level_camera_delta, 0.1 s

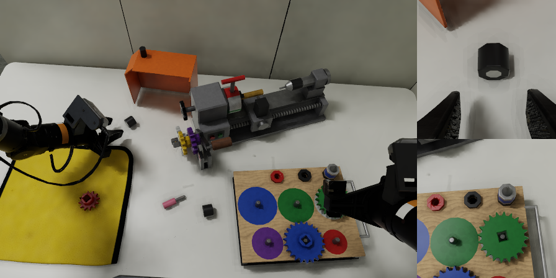R 245 487 195, -4 77 64, 100 5 0, 98. L -240 675 431, 60 60 54, 67 0 -74, 42. Camera 708, 0 86 51, 100 0 0

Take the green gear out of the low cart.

R511557522471496495494 L495481493502501498499
